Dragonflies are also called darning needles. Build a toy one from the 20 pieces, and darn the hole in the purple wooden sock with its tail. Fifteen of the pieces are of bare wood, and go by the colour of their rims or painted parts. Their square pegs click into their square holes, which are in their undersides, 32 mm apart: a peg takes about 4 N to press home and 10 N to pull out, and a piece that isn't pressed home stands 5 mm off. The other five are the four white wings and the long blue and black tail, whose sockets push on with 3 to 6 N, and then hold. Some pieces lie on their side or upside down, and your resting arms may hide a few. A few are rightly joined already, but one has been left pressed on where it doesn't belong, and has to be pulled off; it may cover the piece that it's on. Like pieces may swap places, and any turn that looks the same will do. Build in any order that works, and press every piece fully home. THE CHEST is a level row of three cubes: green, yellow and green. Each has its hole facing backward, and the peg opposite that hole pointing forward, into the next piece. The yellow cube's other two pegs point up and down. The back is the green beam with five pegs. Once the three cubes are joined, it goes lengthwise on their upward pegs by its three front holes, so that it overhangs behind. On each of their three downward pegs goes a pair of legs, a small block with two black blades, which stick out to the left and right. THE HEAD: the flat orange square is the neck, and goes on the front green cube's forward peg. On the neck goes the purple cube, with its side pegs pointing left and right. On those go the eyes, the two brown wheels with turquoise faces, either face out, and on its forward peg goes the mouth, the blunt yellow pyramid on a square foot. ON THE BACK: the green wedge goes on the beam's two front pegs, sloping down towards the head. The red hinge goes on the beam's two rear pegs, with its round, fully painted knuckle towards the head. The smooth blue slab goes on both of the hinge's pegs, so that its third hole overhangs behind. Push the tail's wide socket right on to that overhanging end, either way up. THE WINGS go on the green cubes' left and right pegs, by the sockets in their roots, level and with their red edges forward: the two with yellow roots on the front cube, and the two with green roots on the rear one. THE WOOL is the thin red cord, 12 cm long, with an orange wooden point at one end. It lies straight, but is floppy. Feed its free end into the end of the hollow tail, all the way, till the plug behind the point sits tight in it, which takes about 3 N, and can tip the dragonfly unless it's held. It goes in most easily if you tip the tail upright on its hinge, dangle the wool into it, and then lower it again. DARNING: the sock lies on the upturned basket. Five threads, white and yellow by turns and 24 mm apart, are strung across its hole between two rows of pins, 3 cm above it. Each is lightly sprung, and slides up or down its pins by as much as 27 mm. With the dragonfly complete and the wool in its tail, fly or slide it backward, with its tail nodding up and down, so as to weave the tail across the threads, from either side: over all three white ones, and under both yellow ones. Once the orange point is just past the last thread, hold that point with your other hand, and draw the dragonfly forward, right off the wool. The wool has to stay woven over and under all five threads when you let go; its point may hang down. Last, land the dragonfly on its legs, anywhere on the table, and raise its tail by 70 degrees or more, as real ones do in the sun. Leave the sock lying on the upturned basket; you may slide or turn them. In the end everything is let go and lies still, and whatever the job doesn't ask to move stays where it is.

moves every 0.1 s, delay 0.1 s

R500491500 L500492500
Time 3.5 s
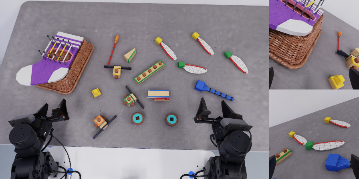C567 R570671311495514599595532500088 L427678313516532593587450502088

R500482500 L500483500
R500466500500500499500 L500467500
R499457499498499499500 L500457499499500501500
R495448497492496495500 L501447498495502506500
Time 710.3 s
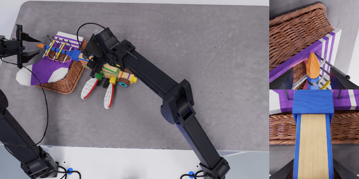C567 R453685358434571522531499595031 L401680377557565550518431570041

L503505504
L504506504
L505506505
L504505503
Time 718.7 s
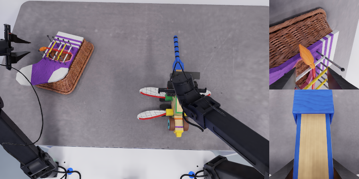C567 R545684333505569572600500493031 L393674372557565550518431570036

R514512501502510498490 L501498500
R509508504503506498490 L501498500
R506502505504504499490 L501498500
R506499504503504498490 L501498500
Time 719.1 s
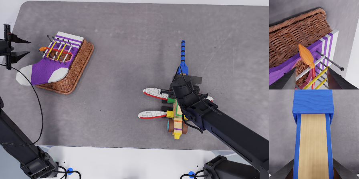C567 R547688333508569572599500489031 L393674372557565550518431570036

R506497504503504498490
R506498503502504498490 L501498500
R506498503502504498490 L501498500
R506498503502504498490
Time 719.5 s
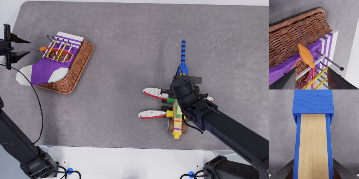C567 R547688333508569572599500489031 L393674372557565550518431570036

R506497503502504498490
R506498503502504498490
R504498502502503498490
R504498502502502498490
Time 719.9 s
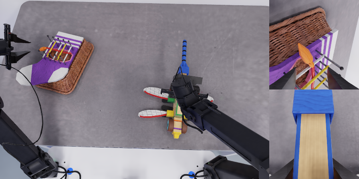C567 R547688333509569572599500487031 L393674372557565550518431570036

R503498502
R503498502
R503498502
R503498502
R503498502
R503499502
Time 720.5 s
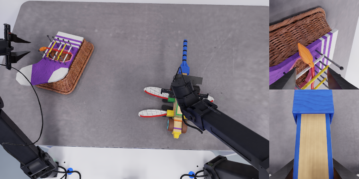C567 R548687333511568573599499486031 L393674372557565550518431570036

R502499501
hold
hold
R501501500
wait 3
R501508500
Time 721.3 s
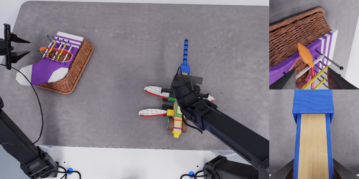C567 R548687334511567573599499486031 L393674372557565550518431570036

R501508500
R500506500
R500506498
R500506498
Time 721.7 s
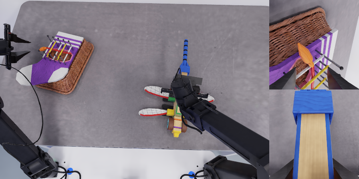C567 R548688334512566574599499485031 L393674372557565550518431570036

R500506498
R500506497
R500506497
R500500500500500500490
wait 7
R500501500500500500515
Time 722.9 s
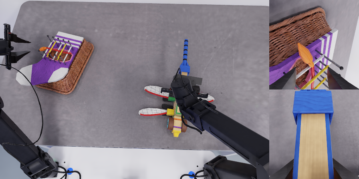C567 R548688335512565575599499485032 L393674372557565550518431570036

R500501500500500500515
R500501499499500500511
R500504497
R500504496
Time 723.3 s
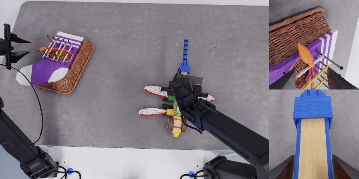C567 R548687335512564576599500485045 L393674372557565550518431570036

R501505496
R501505496
R500499490
R499493483
R498487476
R498485472497500499500
R499488474497500499500
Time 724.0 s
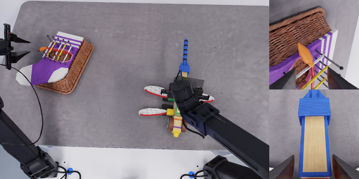C567 R546680328511563577599501485045 L393674372557565550518431570036

R500491477496500498500
R502497489492500499500
R503500499489500500500
R503503507482499501517
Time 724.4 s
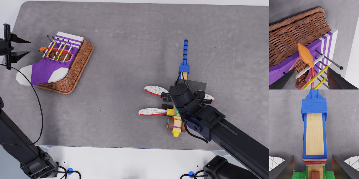C567 R546676326512566574599500484045 L393674372557565550518431570036

R503503511477498502517
R503503514472498503508
R503503515468498503500
R503503514466497504500
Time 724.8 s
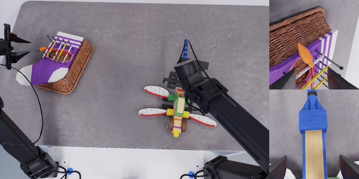C567 R548673336509585552598500483061 L393674372557565550518431570036

R504503512466497504500
R503503508469497504500
R502502504471498503500
R502502499476498503500
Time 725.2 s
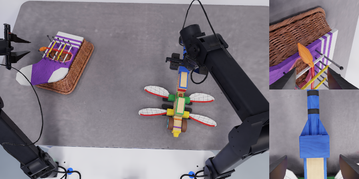C567 R549672347504598519599499484061 L393674372557565550518431570036

R502502496480498503500
R501502493484499502500
R500502492488499502500
R499503490491499501500
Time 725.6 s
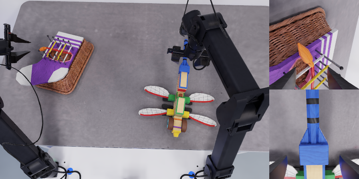C567 R550671349502600507599499485061 L393674372557565550518431570036

R499503491493500501500
R499503491494500501500
R499503491495500501500
R499503491495500501500
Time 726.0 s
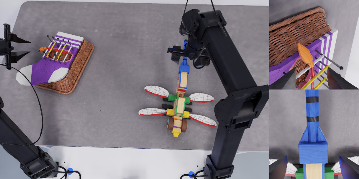C567 R550671349502600506599498485061 L393674372557565550518431570036

R499503491495500501500
R499503491495500501500
R499503491495500501500
R499503491495500501500
R499503493496500501500
R499502496
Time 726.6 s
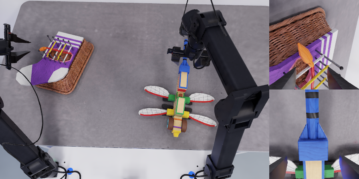C567 R550672347502600503599499485061 L393674372557565550518431570036

R500501498
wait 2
R500506499
R500511499
R500514501499499500500
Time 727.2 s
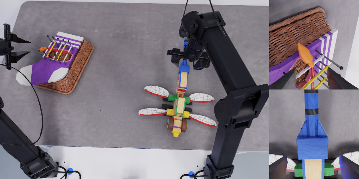C567 R550675346502600500599498485061 L393674372557565550518431570036

R499512502
R499512502
R499511501
R499506501
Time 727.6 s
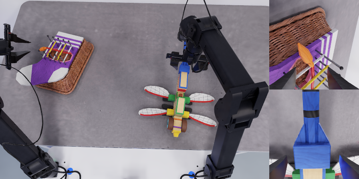C567 R550679346502600499599498486061 L393674372557565550518431570036

R499505501
R499505501
R499506501500499501500
R499505502
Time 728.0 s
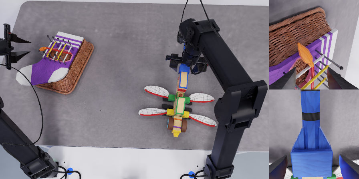C567 R550681346502600499599498486061 L393674372557565550518431570036

R500503501
R500502501
hold
hold
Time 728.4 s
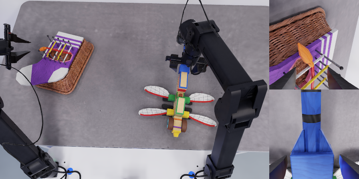C567 R550682346501600499599498486061 L393674372557565550518431570036

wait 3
R500500501500500500495
R500500501500500499495
R500500500500500499495
R500499499500500500495
R500499499500500500495
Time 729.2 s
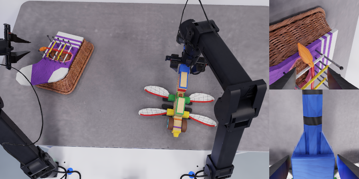C567 R550682347501600499599498486053 L393674372557565550518431570036

R500499499500500500495
R500499499500500500495
R500499499500500500495
R500499500500500499495
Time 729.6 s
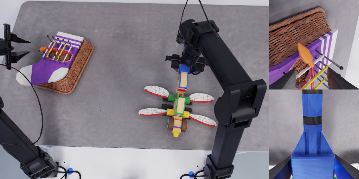C567 R550683347501600499599498486045 L393674372557565550518431570036

R500499500500500499495
R500499500501500500495
R500500500500500500495
R500499500500500500495
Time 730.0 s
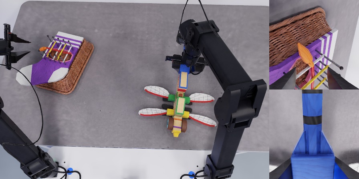C567 R550683347501600499599499486040 L393674372557565550518431570036

R500499500500500499495
R500499501501500499495
R500496501504500499495
R500494501508500498508
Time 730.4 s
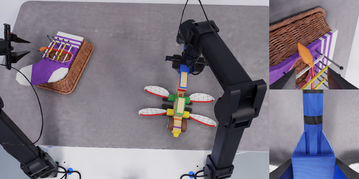C567 R550682346502600502599499487040 L393674372557565550518431570036

R500490500513500497500
R500487500517500497500
R500487500519500497500
R500487500519500497500
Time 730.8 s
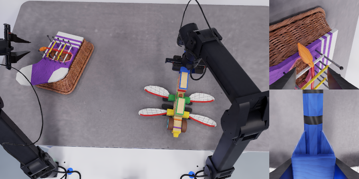C567 R550679345504598519599499487040 L393674372557565550518431570036

R500488499519500496500
R500488499519500496500
R500488498519501497500
R500488497519501497500
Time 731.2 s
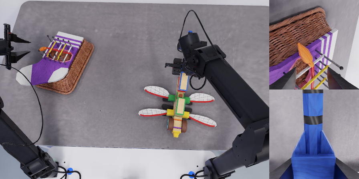C567 R549675343508589545599498487040 L393674372557565550518431570036

R500488496519501497500
R499488496519501497500
R499488495519501497500
R499488495519500497500
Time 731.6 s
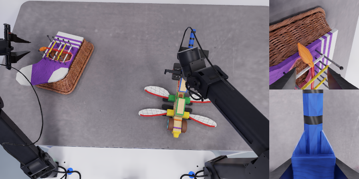C567 R549672341511578562599497486040 L393674372557565550518431570036

R499489494519500497500
R499489494520500497500
R499489493520501497500
R499489493520501497500
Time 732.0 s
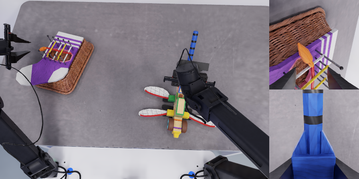C567 R548670337513560579599497486040 L393674372557565550518431570036

R499490493520500498500
R498490493520500498500
R498490492519500497500
R498490491519500497500
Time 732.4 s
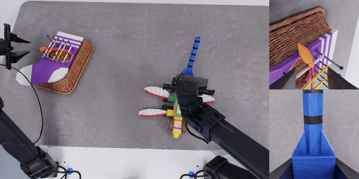C567 R548668334515539591599497485040 L393674372557565550518431570036

R499492495513500499500
R499493496512500499500
R499493494513500499500
R499493493513500499500
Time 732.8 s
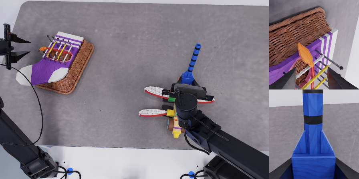C567 R547667331515522596599497485040 L393674372557565550518431570036

R499493494513500499500
R499493494514501499500
R499493493514501499500
R499494495509500499500
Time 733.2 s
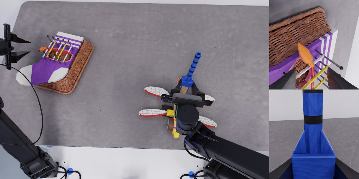C567 R547667328516507598599496484040 L393674372557565550518431570036

R500494498504500500500
R500495500
R500495500
R500495500
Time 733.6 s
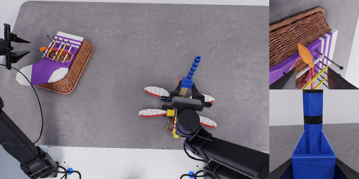C567 R547667328516506599599496484040 L393674372557565550518431570036

R500495500
R500495500
R500495500
R500495500
R500495500
R499495500
R500496500
R500497500
R500497500
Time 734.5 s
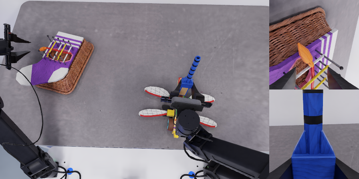C567 R547667328516506599599495484040 L393674372557565550518431570036

R500496500
R500496501
R500497501
R500497501
R500497500
R500497500
R501497500
R501497501
R500497501
R500497500
R500497500
R500497500502500501518
R500497500502500502518
R500499500501500501510
R500502500
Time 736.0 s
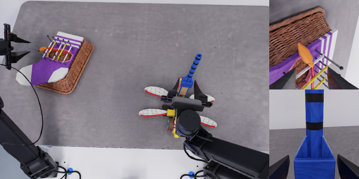C567 R547665328516504599599497484057 L393674372557565550518431570036

R500503500
R500503500
R499502492
R498501483
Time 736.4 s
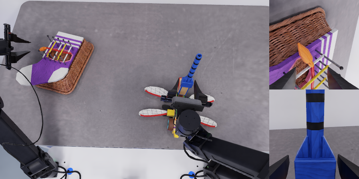C567 R546665326515503599599498485057 L393674372557565550518431570036

R498502476
R499504472
R499504474
R500504478
